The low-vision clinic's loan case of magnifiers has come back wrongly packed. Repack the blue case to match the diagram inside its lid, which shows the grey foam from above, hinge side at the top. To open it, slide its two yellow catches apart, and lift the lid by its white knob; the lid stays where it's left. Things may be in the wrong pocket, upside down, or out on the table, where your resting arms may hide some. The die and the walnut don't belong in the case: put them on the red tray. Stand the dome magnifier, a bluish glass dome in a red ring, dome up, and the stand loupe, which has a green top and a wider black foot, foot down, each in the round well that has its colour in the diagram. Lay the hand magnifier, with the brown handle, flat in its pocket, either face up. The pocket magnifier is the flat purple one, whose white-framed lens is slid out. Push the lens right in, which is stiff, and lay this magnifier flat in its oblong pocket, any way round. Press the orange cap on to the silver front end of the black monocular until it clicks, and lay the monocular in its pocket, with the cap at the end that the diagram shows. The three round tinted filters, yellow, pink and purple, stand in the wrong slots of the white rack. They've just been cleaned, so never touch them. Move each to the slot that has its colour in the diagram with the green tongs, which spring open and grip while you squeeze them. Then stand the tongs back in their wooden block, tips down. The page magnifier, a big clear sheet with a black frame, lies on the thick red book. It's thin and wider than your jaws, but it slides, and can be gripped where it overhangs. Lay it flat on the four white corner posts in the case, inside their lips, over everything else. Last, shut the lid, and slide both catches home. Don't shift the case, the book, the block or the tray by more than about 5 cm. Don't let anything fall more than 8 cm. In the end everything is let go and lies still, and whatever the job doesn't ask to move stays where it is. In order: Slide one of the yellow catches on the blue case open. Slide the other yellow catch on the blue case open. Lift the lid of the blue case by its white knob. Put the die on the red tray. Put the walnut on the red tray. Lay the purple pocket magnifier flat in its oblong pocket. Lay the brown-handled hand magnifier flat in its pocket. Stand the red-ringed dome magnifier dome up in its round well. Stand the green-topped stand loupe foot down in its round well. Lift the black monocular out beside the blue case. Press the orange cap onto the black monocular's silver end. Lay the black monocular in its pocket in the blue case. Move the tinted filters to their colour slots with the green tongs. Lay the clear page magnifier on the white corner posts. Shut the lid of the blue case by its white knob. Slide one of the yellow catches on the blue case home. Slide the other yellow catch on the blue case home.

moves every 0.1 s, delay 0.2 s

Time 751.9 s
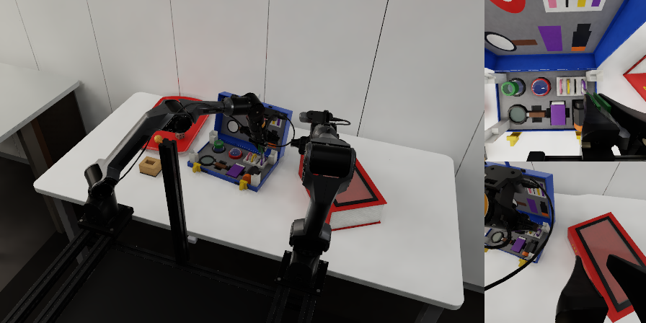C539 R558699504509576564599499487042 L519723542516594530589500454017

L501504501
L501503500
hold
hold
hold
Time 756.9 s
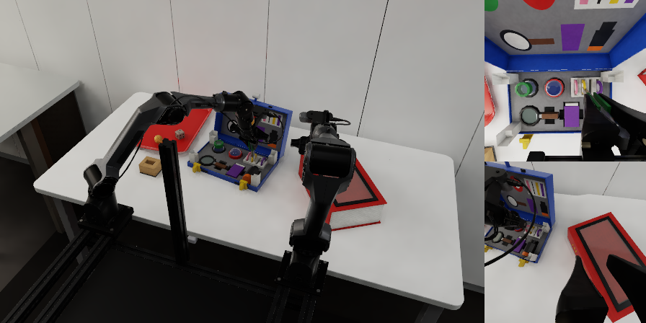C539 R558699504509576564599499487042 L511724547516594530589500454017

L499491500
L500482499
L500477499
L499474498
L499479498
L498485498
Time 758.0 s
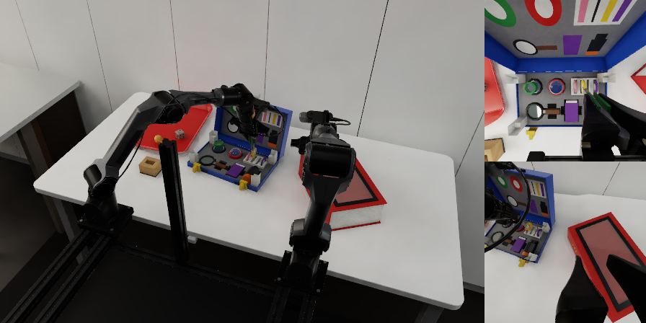C539 R558699504509576564599499487042 L511717548515594531589500455017

L508501489
L502502493
L500501496
L500500496
L500499496
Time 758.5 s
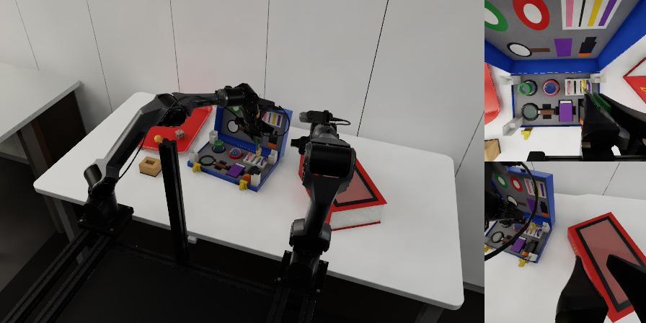C539 R558699504509576564599499487042 L515716545516594531589500454017

L500499496
L501499497
L501499497
L501499498
hold
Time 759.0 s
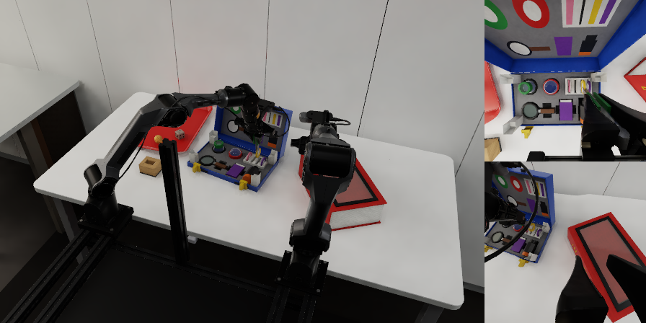C539 R558699504509576564599499487042 L515716545515594530589500454017

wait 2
L501501500
L501504500
L502506500
L502507500
L502507500
L502507500
L502506501
L502506500
L501506500
L502505501
L501505500
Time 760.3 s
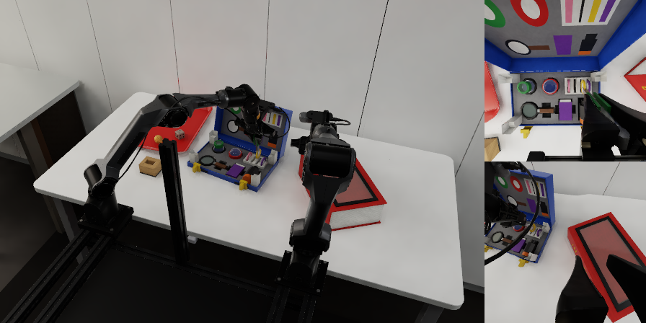C539 R558699504509576564599499487042 L515717545516594530589500454017

L500503500
hold
hold
hold
hold
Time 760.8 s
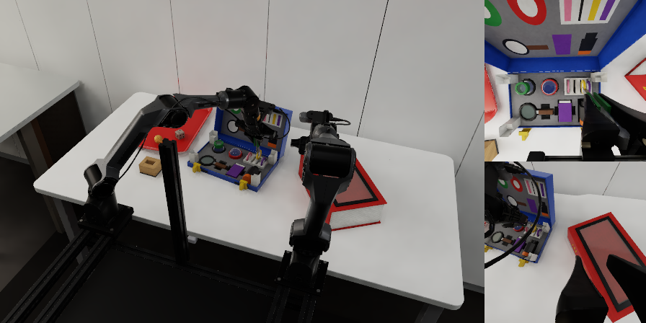C539 R558699504509576564599499487042 L515718545516594530589500454017

L500502500
L500505500
L500506500
L500507500
L500509500
L501511500
L501512500
L501512500
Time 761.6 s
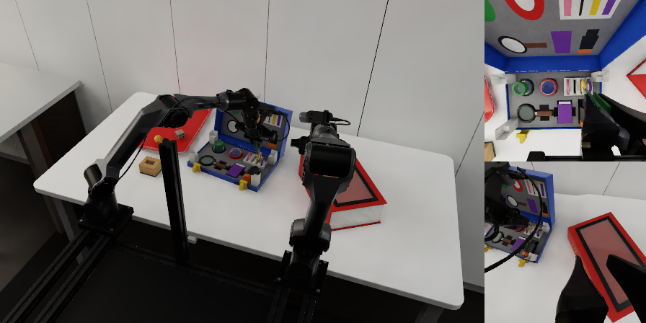C539 R558699504509576564599499487042 L515721544516594530589500454017

L501508500
L500504500
hold
hold
hold
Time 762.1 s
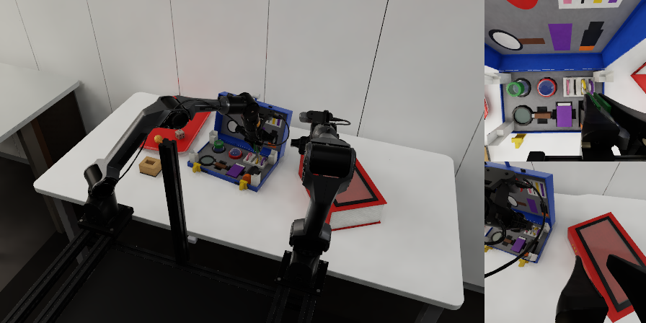C539 R558699504509576564599499487042 L516724544516594529589499454017

L500500501500501501514
hold
L500500501500501501496
L500498501500500500490
L500485500500500500494
L500472500
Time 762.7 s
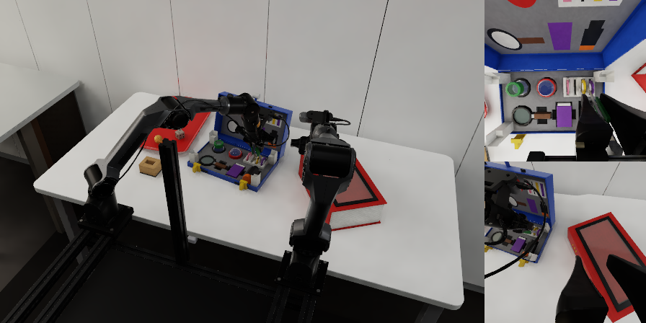C539 R558699504509576564599499487042 L516725544516594529589500454021

L499472499
L499477498
L483484498
L467489499498499501500
L446488499497498501500
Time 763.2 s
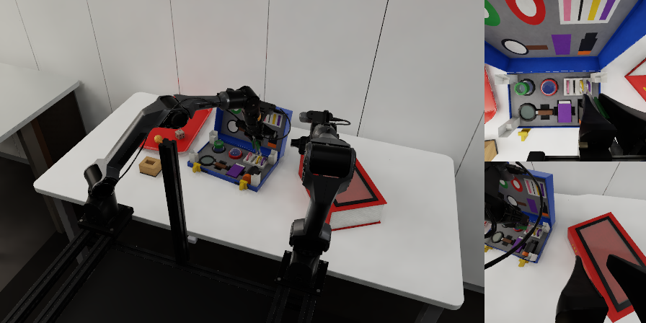C539 R558699504509576564599499487042 L515718544515594530589500454021

L432487501497497500500
L423486501496496500500
L422485499496496500500
L421488498496497500500
L421490497497497500500
